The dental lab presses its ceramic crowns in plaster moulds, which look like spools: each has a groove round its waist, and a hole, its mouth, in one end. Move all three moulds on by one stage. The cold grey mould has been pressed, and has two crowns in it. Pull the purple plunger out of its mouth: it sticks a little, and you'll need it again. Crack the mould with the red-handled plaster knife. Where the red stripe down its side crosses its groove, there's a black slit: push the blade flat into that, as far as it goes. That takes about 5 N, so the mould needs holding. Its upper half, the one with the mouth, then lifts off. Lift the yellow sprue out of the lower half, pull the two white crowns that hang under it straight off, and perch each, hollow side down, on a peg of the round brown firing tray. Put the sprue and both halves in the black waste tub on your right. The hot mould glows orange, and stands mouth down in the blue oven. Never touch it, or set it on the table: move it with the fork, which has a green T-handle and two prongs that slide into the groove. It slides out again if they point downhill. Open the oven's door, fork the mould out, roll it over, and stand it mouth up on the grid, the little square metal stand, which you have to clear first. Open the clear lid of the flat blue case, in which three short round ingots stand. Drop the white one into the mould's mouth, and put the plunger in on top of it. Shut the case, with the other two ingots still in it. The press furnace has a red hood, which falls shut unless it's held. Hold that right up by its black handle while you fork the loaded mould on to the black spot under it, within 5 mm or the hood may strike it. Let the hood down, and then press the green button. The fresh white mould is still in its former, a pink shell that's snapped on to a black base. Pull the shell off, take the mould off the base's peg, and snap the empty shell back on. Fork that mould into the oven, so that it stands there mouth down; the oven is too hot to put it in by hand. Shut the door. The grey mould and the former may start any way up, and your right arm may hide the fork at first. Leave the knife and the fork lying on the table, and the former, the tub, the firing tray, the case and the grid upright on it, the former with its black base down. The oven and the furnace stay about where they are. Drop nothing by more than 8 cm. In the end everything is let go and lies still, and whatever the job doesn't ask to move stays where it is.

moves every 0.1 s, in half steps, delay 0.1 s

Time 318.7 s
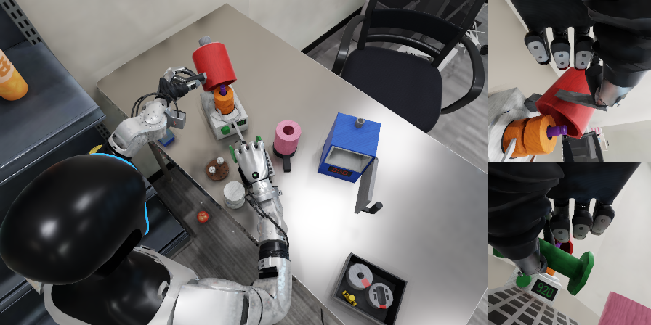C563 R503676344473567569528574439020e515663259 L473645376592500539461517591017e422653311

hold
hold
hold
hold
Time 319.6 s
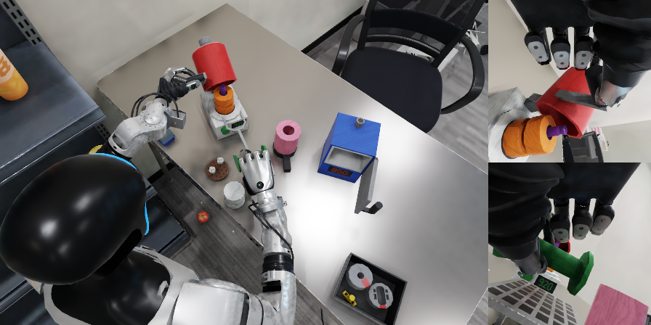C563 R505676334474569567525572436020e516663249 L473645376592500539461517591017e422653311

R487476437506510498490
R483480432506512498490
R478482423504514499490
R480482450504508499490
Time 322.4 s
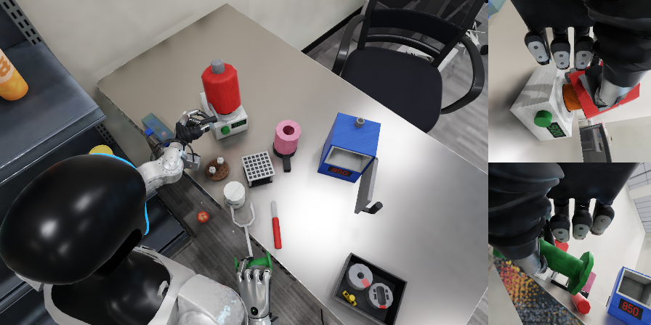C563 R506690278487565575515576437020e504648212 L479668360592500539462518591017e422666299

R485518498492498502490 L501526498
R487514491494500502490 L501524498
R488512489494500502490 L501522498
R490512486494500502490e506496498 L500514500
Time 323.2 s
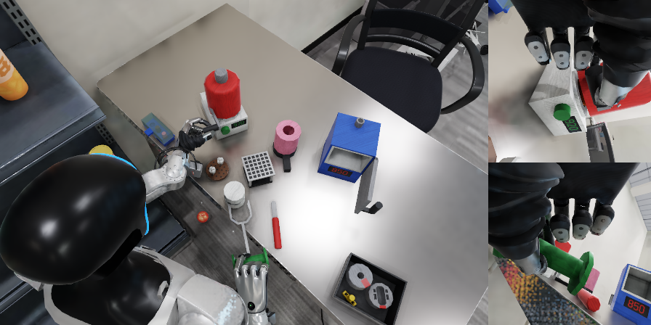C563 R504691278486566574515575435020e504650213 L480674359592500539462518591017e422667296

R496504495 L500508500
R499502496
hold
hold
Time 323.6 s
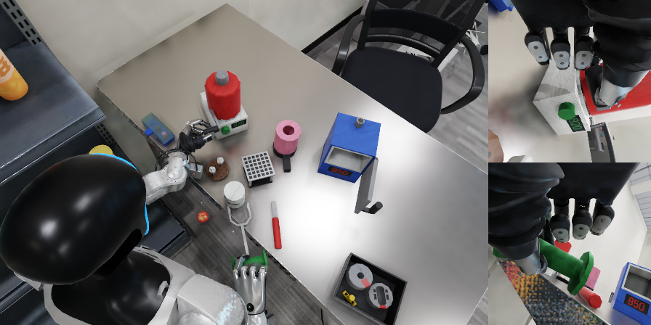C563 R504692278486567573515574435020e504650213 L480675359592500539462518591017e422667296

hold
L500502500500500500519
L500502500500500500519
L502500499500500500512
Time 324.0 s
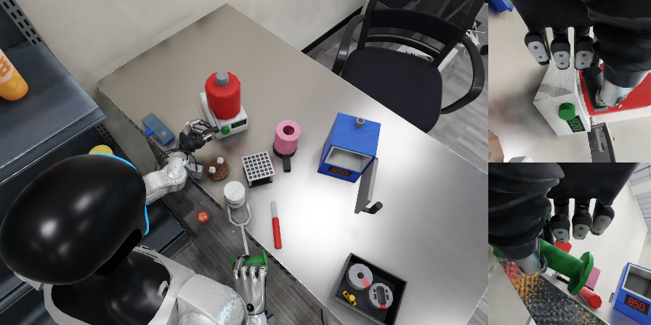C563 R504692278486567573515574435020e504649213 L479675360591500540460517590028e422667296

L509502495
L507502496
L507502496
L505500496
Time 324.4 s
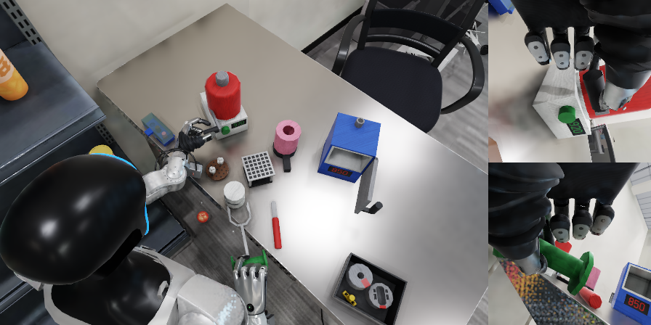C563 R504692278486567573515574435020e504649213 L479675360592500540461517590030e421668296

L487500491
L468500485
L448492474505510496500
L436482469509518495500
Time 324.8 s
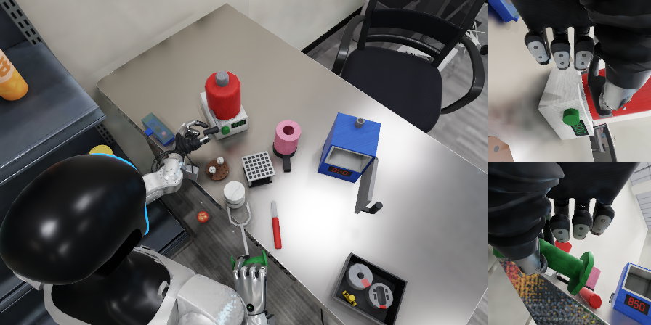C563 R504692278486567573515574435020e504649213 L475676357592501538462516591030e416668294

L455476457515526493500
L484476446516530491500
L513486433516530491500
L526496427515528495500
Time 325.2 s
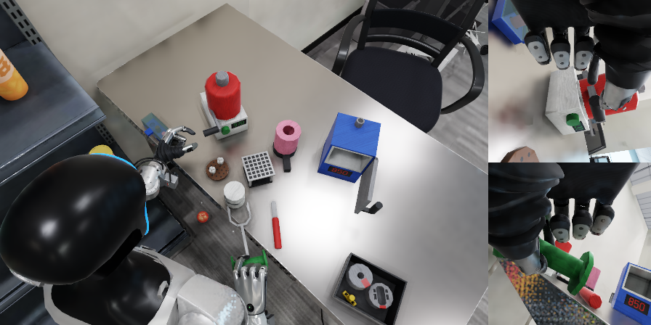C563 R504692278486567573515574435020e504649213 L469674349597496523478510597030e406667289

L529502432513524496500
L529506430514524498500
L532510427514524498500
L532512425512524498500
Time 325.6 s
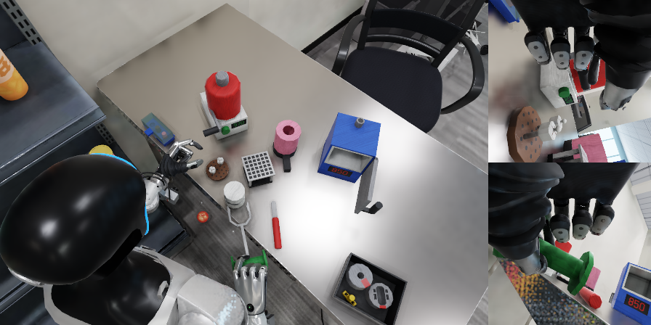C563 R504692278486567573515574435020e504649213 L475675337599494508492502600030e404667286

L532514425512524498500
L531518424510524499500
L532516425510522499500
L529516430510520499500
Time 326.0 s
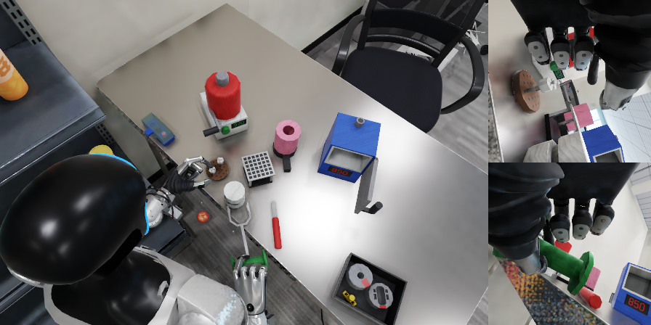C563 R504692278486567573515574435020e504649213 L482676325599492493507494600030e405669284

L523514439508518500500
L518514449506516498500
L514512456504512499500
L510512465502508499500
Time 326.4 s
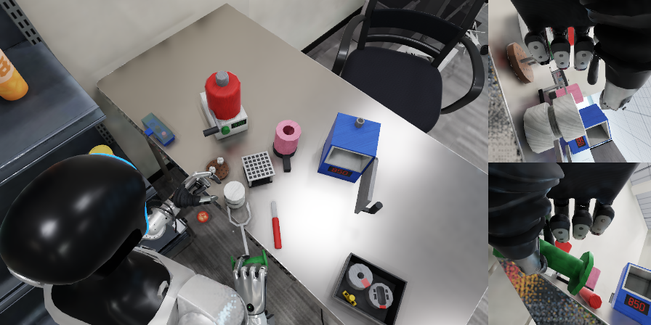C563 R504692278486567573515574435020e504649213 L486677317598493482517488598030e406669283

L508510470500508500500
L505510475500506500500
L506510477500506500500
L506510477
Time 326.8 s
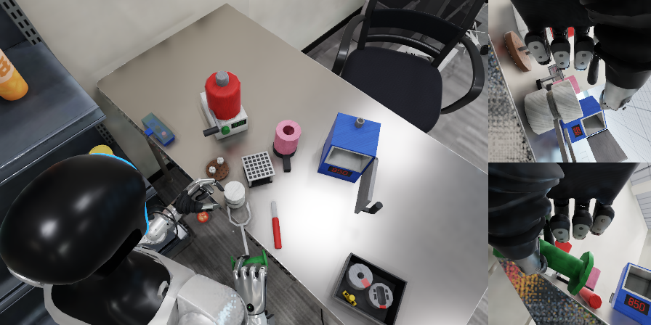C563 R504692278486567573515574435020e504649213 L487678313597493478521486597030e406670282

L504508478500504500500
L504506480500506500500
L503508482
L500508487
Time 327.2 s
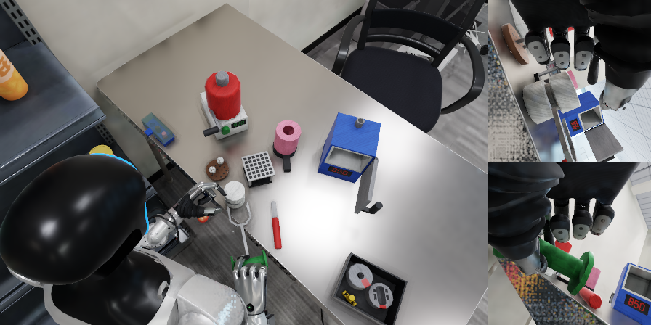C563 R504692278486567573515574435020e504649213 L488679311597494476523485596030e407670282

L500504492
L498504494
L498504494
L498504494
L498504494
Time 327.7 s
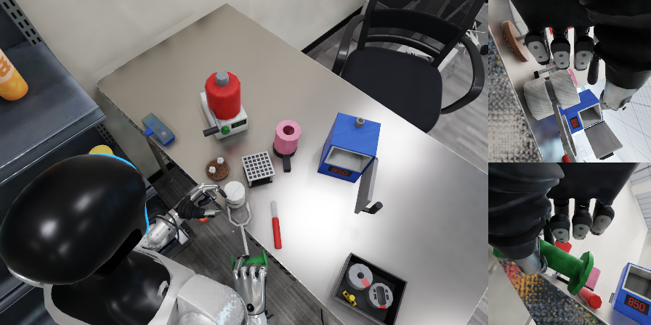C563 R504692278486567573515574435020e504649213 L488679310597494475524485596030e407670282

L499502496
hold
hold
hold
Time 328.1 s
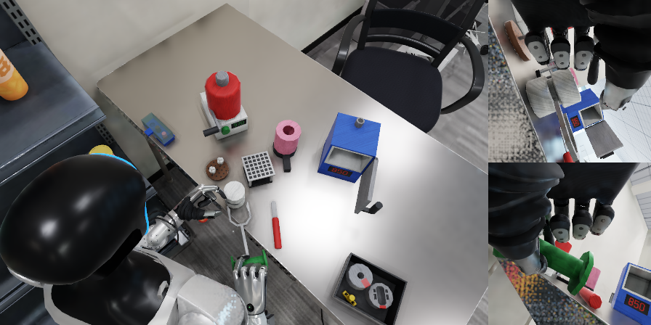C563 R504692278486567573515574435020e504649213 L488680310597494475524486596030e407670281

R498500507
R497500511498498501490
R496500514
R494500514
R493500517
R494500514
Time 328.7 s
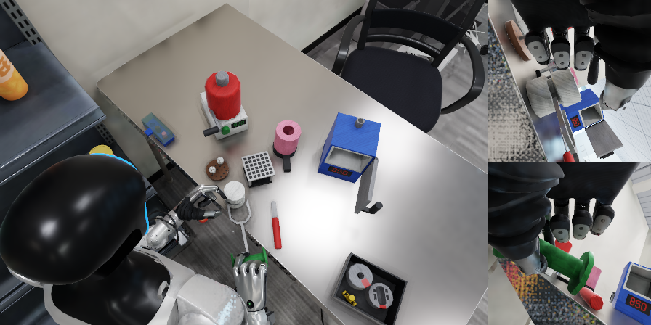C563 R504692280486568572515574434020e505650214 L488679310597493475524486596030e407670281

R493500517
R493500517
R491500519
R493500519
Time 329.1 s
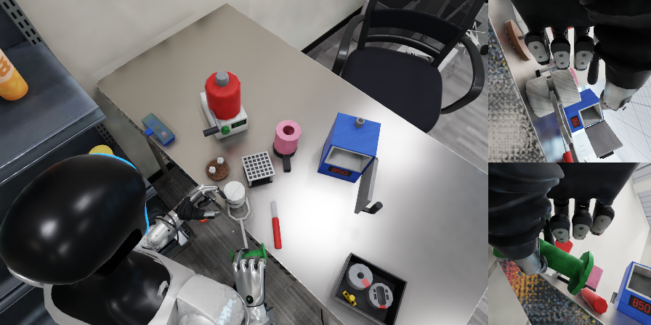C563 R503692282486568572515573434020e505651214 L488679310597493475524486596030e407670281

R491500519
R493500519
R494500514e511504507
R495500510e510502505
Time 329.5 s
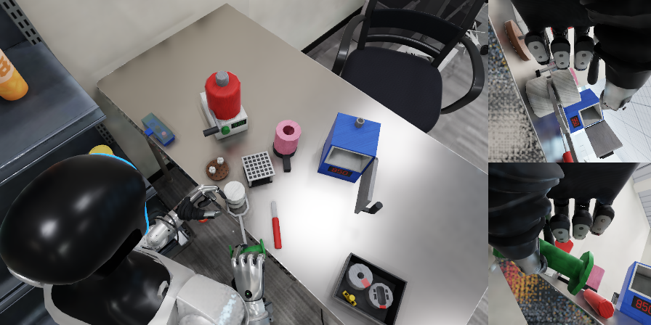C563 R502692284486568572516574434020e505652215 L488679310597493475524486596030e407670281

R497500505
hold
R501498504
R501498504
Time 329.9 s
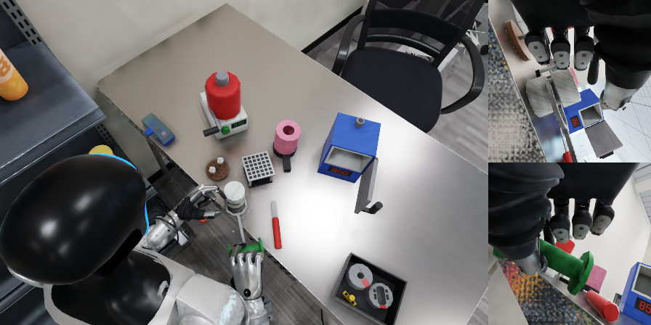C563 R502692285485568572516574434020e506652216 L488679310597493475524486596030e407670281

hold
hold
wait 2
R497500511
R496500520
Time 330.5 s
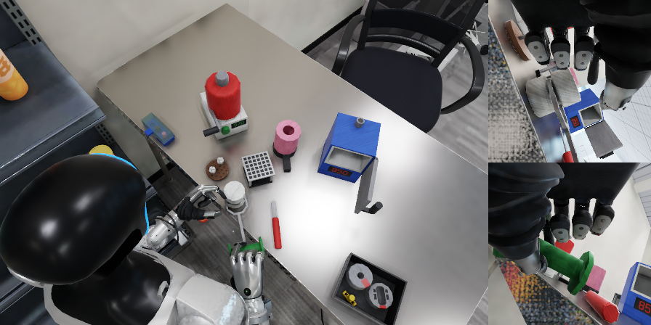C563 R502692285485568572516574434020e506652216 L488679310597493475524486596030e407670281

R494500521
R493502519
R493502517
R493500517
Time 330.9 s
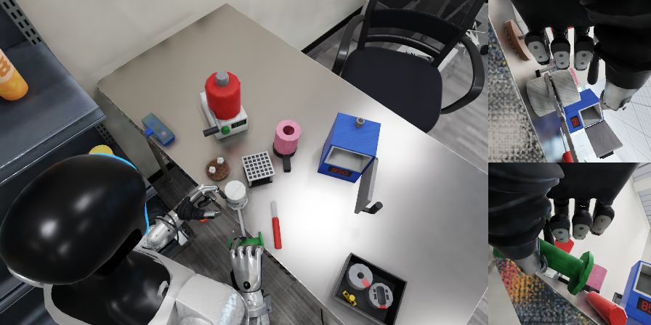C563 R502692289485568572515574434020e507654218 L488679310597493475524486596030e407670281

R494500514
R495500510
R495500506
R494500502
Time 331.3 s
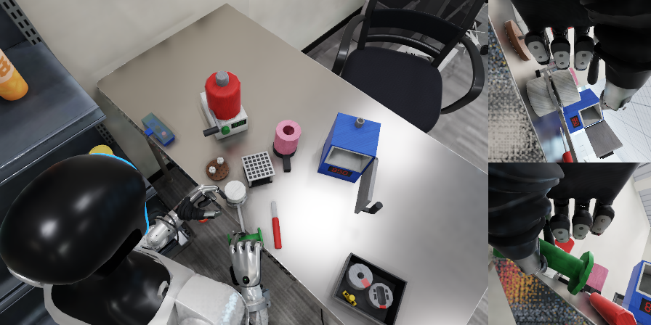C563 R501692291486568572515574434020e507655219 L488679310597493475524486596030e407670281

R496496501507498502490
R496492501516498504490
R498494501514500504490
R500496500507500502490
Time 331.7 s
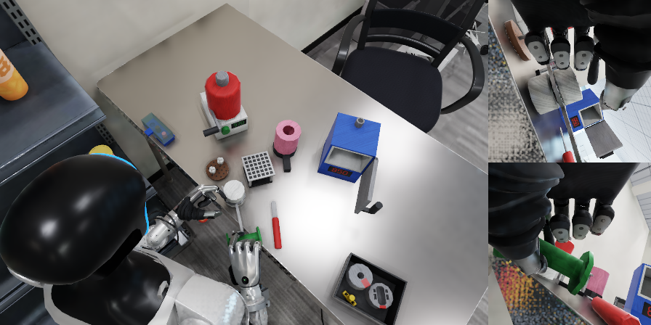C563 R501691291484563576514577438020e506655219 L488679310597493475524486596030e407670281

hold
hold
hold
L483492514507496508500
L466484527511492515500
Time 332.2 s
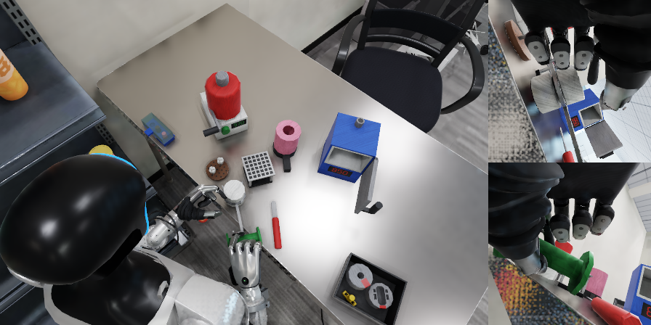C563 R501691291484563576514577438020e506655219 L488679310597494475524486596030e405669282

R499482498 L450474541516488524500
R501468496502502501490 L444470549519486528500
R501466496 L452474542515488523500
R495450497502506501490 L453474544515488523500
